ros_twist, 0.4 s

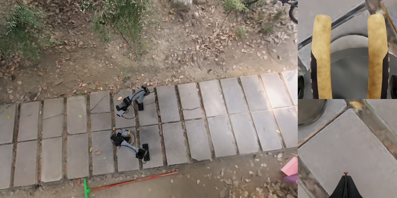R 204 -164 232, 32 36 -88, 78 -63 2, 2. L 216 86 183, -14 -31 -94, -87 50 -3, 97. Camera -56 144 1891, -3 -26 -97, -99 13 0

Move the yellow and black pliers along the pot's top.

right_twist: {linear: {x: 0.000, y: 0.000, z: 0.000}, angular: {x: 0.00, y: 0.00, z: 0.00}}
right_gripper: {position: 0.000}
left_twist: {linear: {x: -0.002, y: 0.001, z: 0.000}, angular: {x: 0.00, y: 0.01, z: -0.01}}
left_gripper: {position: 0.056}
